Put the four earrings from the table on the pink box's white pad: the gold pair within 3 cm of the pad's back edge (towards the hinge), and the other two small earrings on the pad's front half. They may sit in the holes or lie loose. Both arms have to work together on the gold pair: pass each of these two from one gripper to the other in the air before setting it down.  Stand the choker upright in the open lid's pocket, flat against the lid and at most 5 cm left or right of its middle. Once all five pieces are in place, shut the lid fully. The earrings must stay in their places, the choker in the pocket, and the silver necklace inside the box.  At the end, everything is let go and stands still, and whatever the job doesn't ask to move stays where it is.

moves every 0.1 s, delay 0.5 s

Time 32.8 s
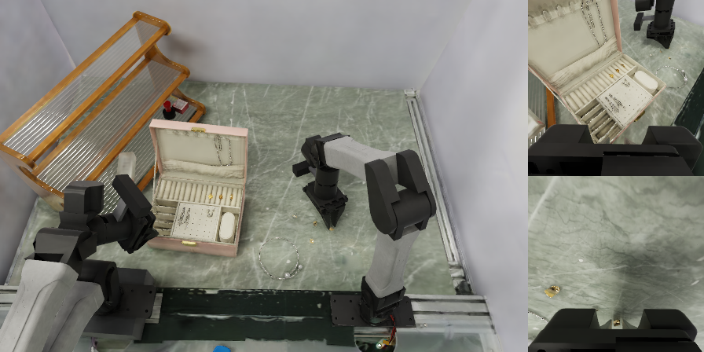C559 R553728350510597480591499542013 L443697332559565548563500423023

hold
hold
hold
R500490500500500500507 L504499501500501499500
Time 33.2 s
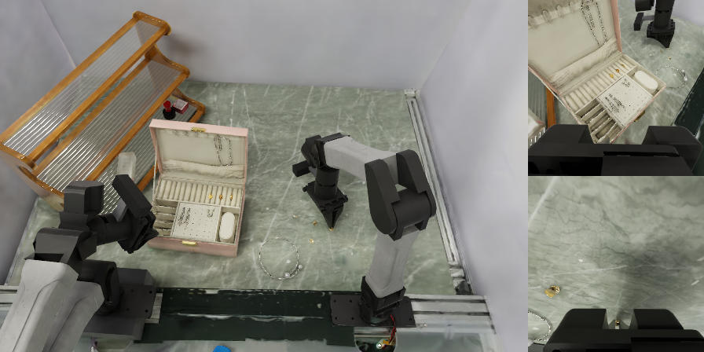C559 R553728350510597480591499542000 L443697332559565548563500423023

R500481500 L508499501500503498500
R499471501501500502500 L514499502501505496500
R495462507505499504500 L520500502501507494500
R488462511511496510500 L526500501500510493500
R482466509515493515500 L530500500499511491500
R479472504515490518500 L532500499499512491500
R477477498514488520500 L533500498499512490500
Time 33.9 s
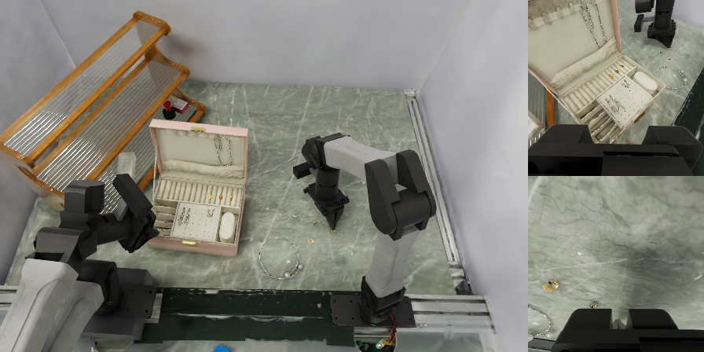C559 R555726347512596475591499542000 L444697333561564548562500421023

R476483492512486520500 L533500497499513490500
R475484489511485520500 L533500497498513491500
R475484489511485520500 L533501496498514491500
R475483488511485520500 L533501496498514491500
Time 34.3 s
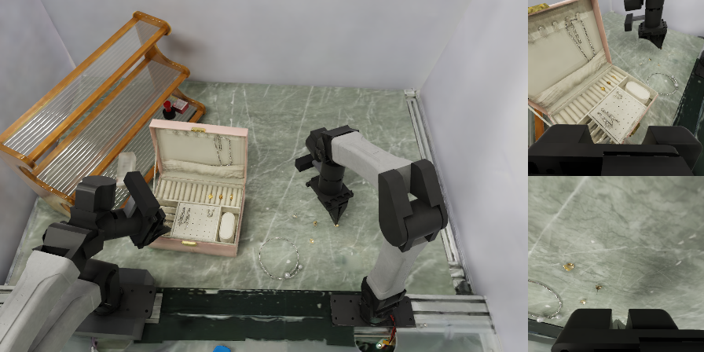C559 R553716350504599488589502546000 L453697335570558542552499415023

R475483488511485520500 L533501495498514491500
R475483488511485520500 L533500494498514491500
R475483488511485520500 L532500493498514491500
R476484487510484520500 L532500493498514491500
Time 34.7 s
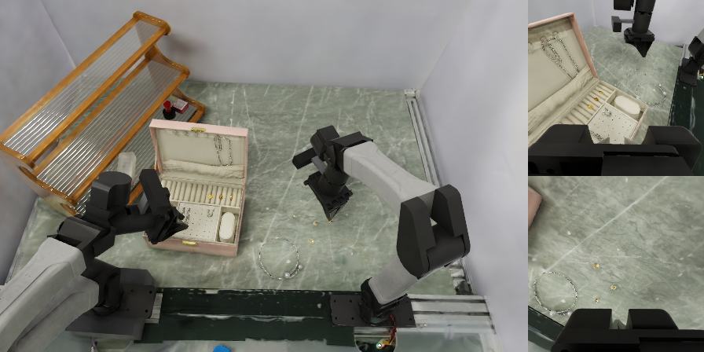C559 R547712349487599502581509557000 L463696337580550534540498408023

R476484486510484520500 L531500493498515492500
R475484486511484520500 L531501492498515492500
R475483486511484520500 L532498494499515491500
R475482485511484520500 L533495495500515491500
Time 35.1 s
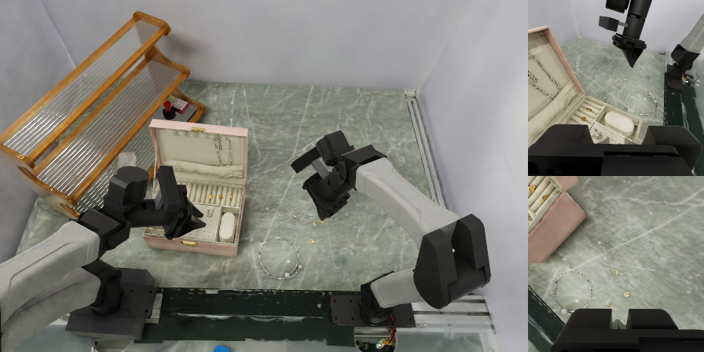C559 R541708347468594514571514569000 L474696339588542523527496404023

R476483484511484519500 L533494496500516491500
R476483483511483519500 L535489500501516491500
R477483483510483519500 L537486503502516490500
R477483483510483519500 L538485502503516489500
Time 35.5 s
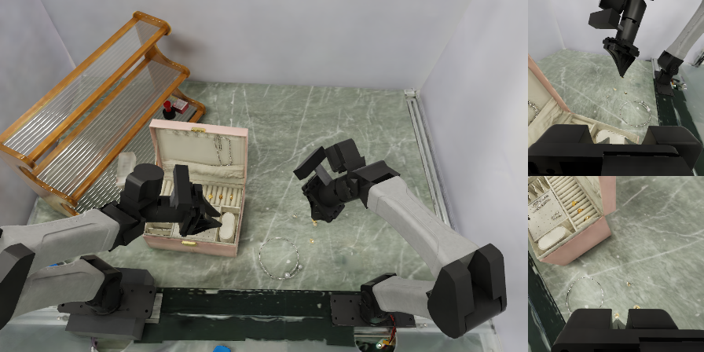C559 R536705346450584521559515579000 L483697339593533512514496401023

R478484483510484518500 L537488500502515490500
R481485483508485516500 L534491498501513492500
R484487484506487514500 L531492497500511494500
R488490487504490510500 L522491498500507496500
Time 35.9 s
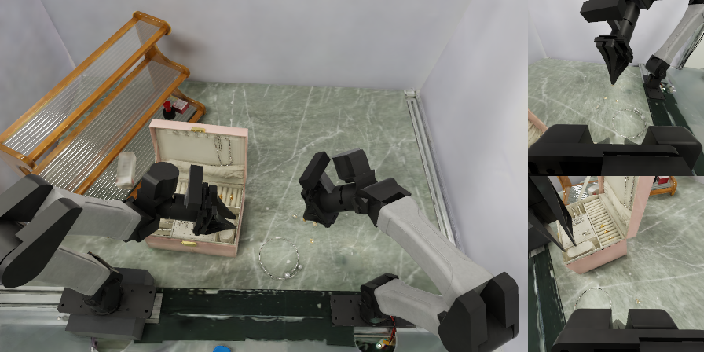C559 R530700344433570525545512588000 L493698339596526499500496400023

R490491487504491509500 L519491498501505496500
R490491489504492509500 L519491499501504496500
R490491489504492508500 L520493499501504497500
R491491489503492507500 L519493500501503498500
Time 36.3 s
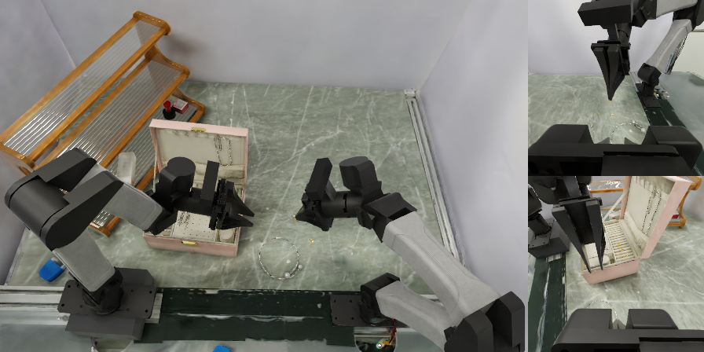C559 R524697342420555523532508594000 L502698340597519487487498401023

R492492489503493507500 L518492502502502497500
R492492489504493507500 L517493503502501497500
R492492489503493507500 L517494503
R493493489502493506500 L516494503
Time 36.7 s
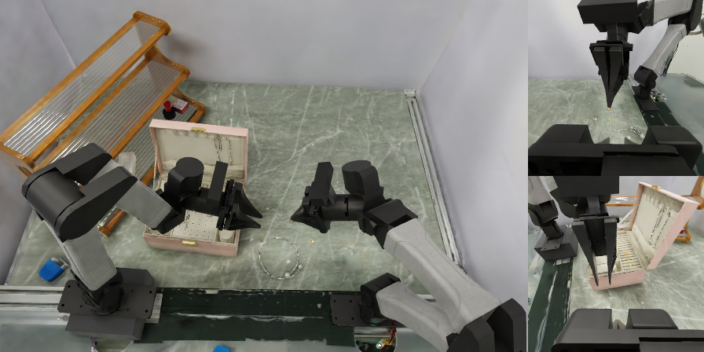C559 R522695341415548521526505596000 L506698338597517483483497401023

R494494490501494505500 L514493504
R496495491501495504500 L511492504
R497495492500496503500 L510492504
R497495492500497502500 L510492503
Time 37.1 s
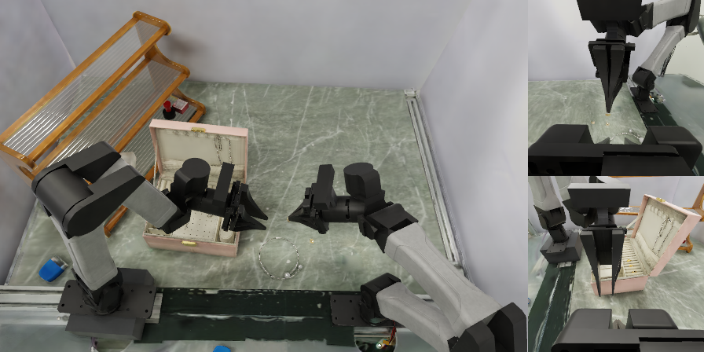C559 R520694340412543520523502597000 L509698338597517482482497402023

R497495493500497502500 L510492503
R498496494 L507494502
R498498496 L504497501
R499499497
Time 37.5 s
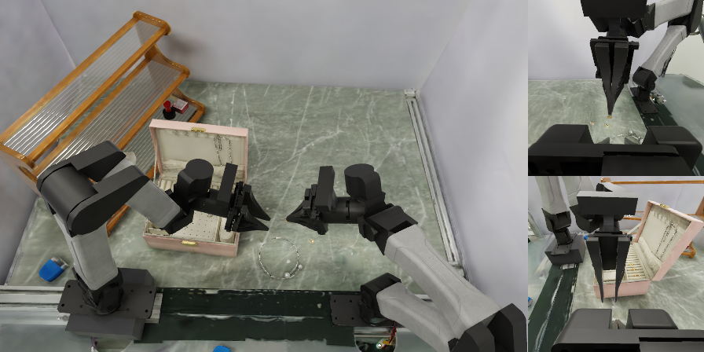C559 R519694339410540518520502598000 L510698338597517482482497402023

R499500498
hold
hold
hold
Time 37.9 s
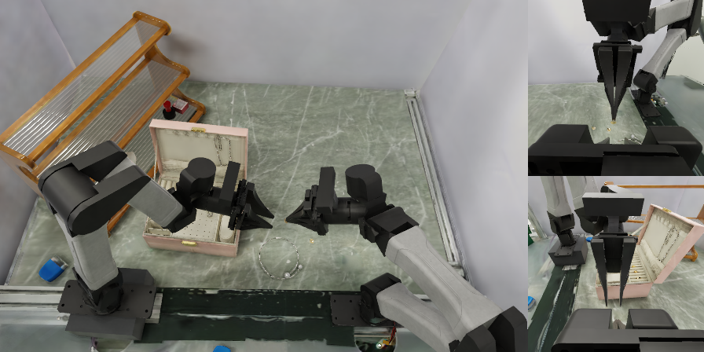C559 R519693338409538516518502598000 L512697339597515482482499402023

hold
L505500501
L510499501
L511499501
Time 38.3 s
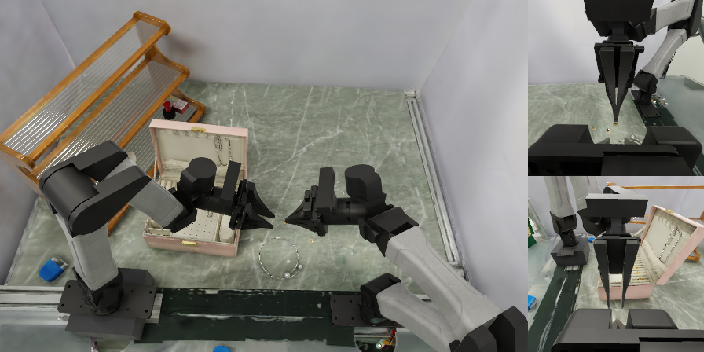C559 R519692338409538515517502598000 L512696339597515482482499402023

L509500500
L508501500
L507502500
L508501501
L508502501
L506501500
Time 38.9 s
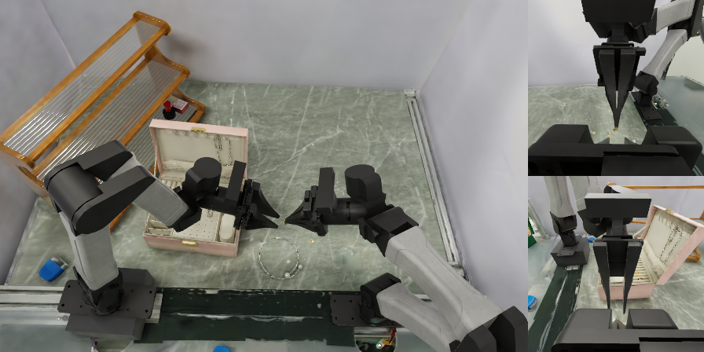C559 R519692338409538515517502598000 L516696339597515481481500402023

L503501500
hold
hold
hold
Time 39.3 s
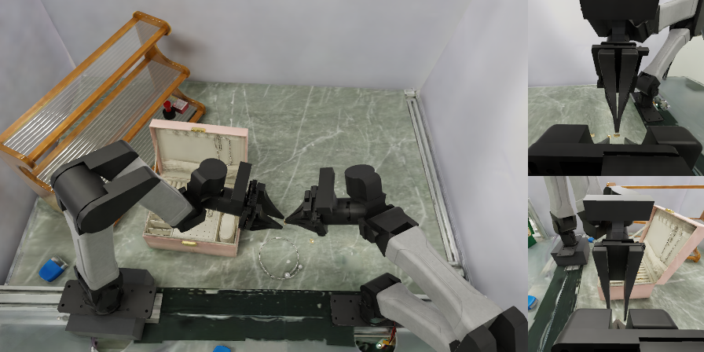C559 R519692338409538515517502598000 L519697338597515481481500402023

L500500501500500500495
L500500501500500500495
L500500500500500500495
L500500500500500500495
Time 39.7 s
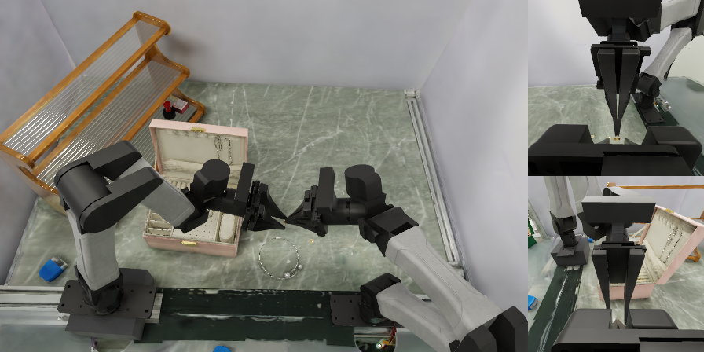C559 R519692338409538515517502598000 L519697338597515482482499402023

L499500500500500500495
L499500500500500500495
L499500500500500500495
L499500500500500500495
